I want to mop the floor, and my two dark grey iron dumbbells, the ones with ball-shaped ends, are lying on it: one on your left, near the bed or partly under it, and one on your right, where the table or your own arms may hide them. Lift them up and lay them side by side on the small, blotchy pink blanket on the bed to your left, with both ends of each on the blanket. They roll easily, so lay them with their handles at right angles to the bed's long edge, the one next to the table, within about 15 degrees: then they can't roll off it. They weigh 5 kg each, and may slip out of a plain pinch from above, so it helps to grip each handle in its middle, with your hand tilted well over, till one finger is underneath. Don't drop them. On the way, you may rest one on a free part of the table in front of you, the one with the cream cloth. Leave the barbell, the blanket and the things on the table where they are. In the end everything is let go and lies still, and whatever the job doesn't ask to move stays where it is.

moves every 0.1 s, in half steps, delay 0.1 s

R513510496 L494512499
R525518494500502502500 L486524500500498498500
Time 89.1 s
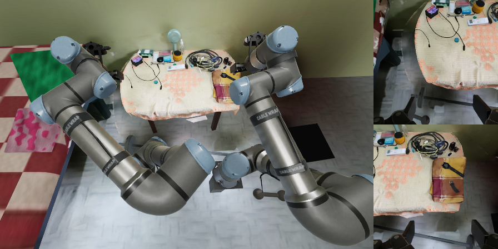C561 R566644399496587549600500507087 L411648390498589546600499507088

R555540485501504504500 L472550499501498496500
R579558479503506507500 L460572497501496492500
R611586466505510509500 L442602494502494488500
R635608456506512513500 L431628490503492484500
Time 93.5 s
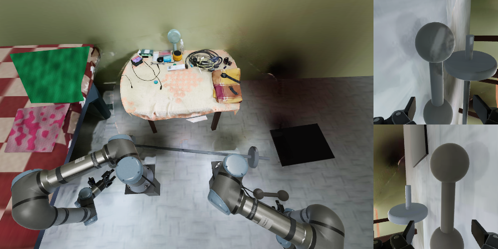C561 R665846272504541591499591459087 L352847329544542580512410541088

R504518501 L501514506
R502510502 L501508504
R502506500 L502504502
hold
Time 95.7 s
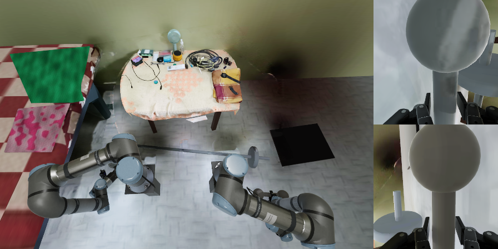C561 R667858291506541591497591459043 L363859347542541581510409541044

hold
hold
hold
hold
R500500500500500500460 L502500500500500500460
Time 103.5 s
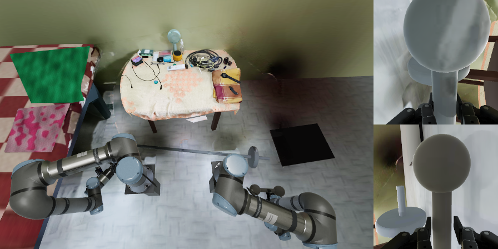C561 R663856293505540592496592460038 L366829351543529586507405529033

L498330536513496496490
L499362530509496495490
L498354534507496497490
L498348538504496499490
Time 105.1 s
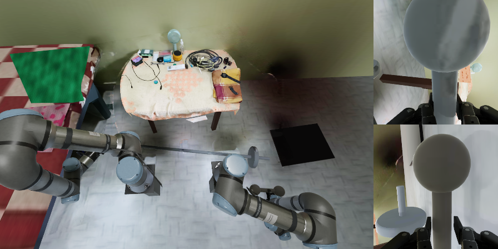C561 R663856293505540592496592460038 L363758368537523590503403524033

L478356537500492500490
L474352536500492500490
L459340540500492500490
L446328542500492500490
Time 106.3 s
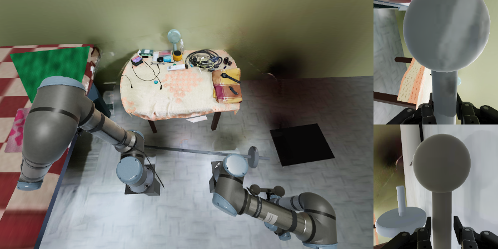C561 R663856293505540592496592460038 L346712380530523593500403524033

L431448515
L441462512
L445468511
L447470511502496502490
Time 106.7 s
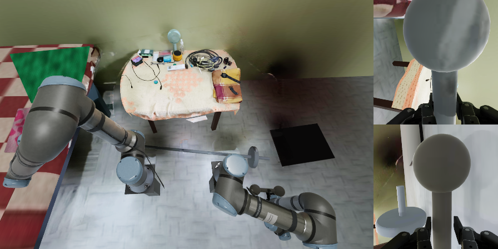C561 R663856293505540592496592460038 L338705382529523593500403524033

L448470509
L450472510
L448474509
L448476509
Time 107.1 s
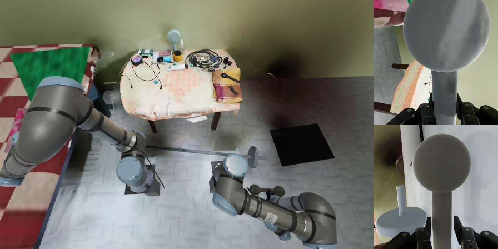C561 R663856293505540592496592460038 L331702383528523593500403524033

L446478509500496502490
L446480509
L446480509
L444480509
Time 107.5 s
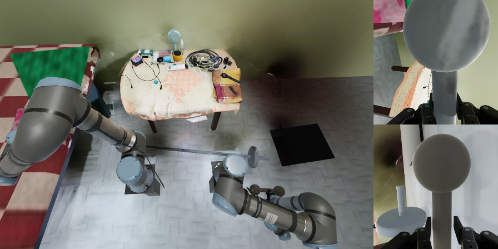C561 R663856293505540592496592460038 L326701384528523593500403524033

L444480509
L446480507502496502490
L446482507
L446484507
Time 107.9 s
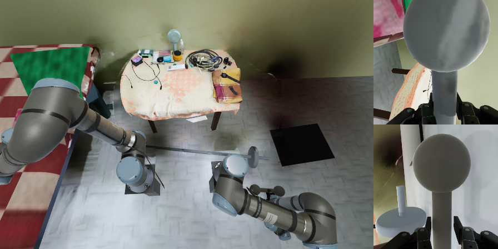C561 R663856293505540592496592460038 L320700385527523593500403524033

L444484509
L444486509
L444486509502496500490
L444486509
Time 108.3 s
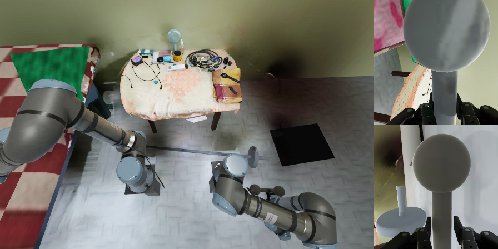C561 R663856293505540592496592460038 L314699386526523594499403524033

L444486509
L444486509
L444486509500496502490
L444488507
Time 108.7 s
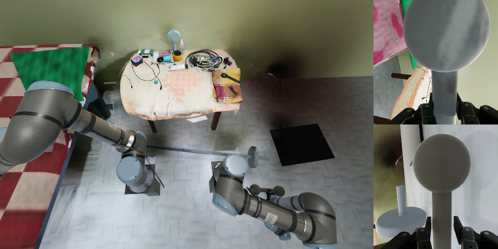C561 R663856293505540592496592460038 L309699387526523594499403524033

L444490507
L444490507
L442490509
L442490509502496502490
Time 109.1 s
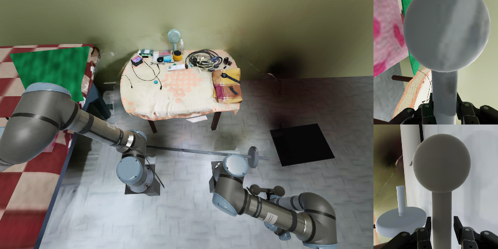C561 R663856293505540592496592460038 L303699388525523594498403525033

L442490509
L444490509
L444492507
L444492507
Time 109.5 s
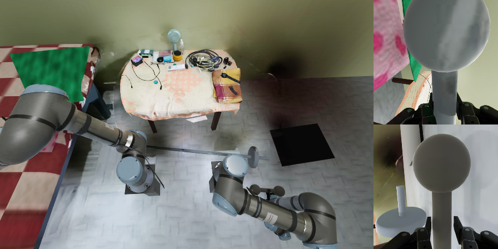C561 R663856293505540592496592460038 L297700389525523594498403524033

L444494507
L444494507
L444494509502496502490
L444494509
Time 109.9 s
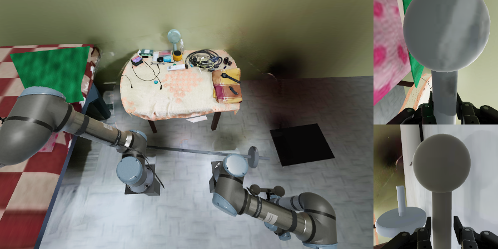C561 R663856293505540592496592460038 L291701389524523594498403524033

L444494509
L444494507
L444494507
L446496507
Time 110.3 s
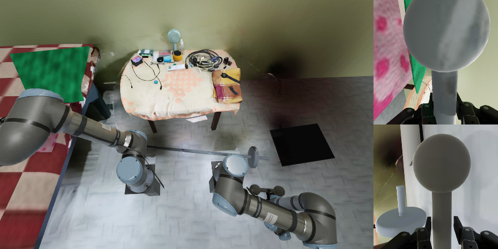C561 R663856293505540592496592460038 L285702390524523594498403524033

L446498507
L446498507501496504490
L444498509
L444498509
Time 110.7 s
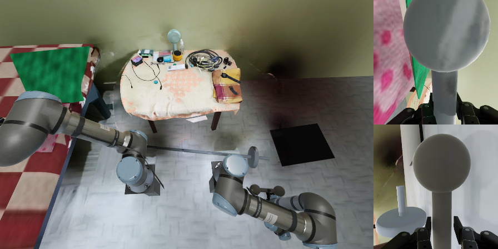C561 R663856293505540592496592460038 L280704391523523594497403524033

L444498509
L446496507
L446498507
L446500507
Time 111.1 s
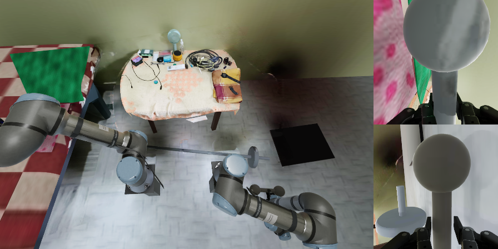C561 R663856293505540592496592460038 L274706392523523595498403524033

L448502508
L448504508
L448504508
L446504507
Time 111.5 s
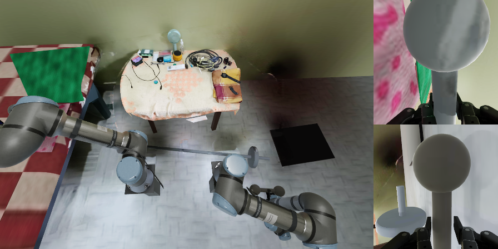C561 R663856293505540592496592460038 L269708392523523595498403525033

L446504507
L448502508
L452506506496498501490
L455510505489498502490
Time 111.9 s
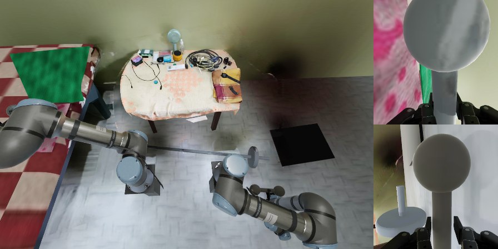C561 R663856293505540592496592460038 L264711393523523595498403525033

L457514505483498503490
L461516504479498503490
L463514504479498505490
L465512504481498503490
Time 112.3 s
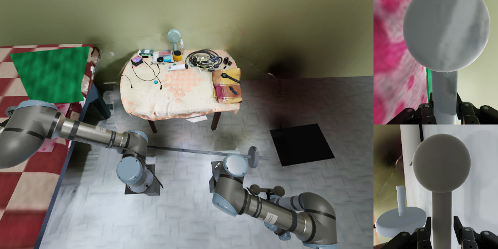C561 R663856293505540592496592460038 L259715393523529593497405531033

L469510503483498503490
L475508502483498503490
L479508503485498504490
L481506503487500504490
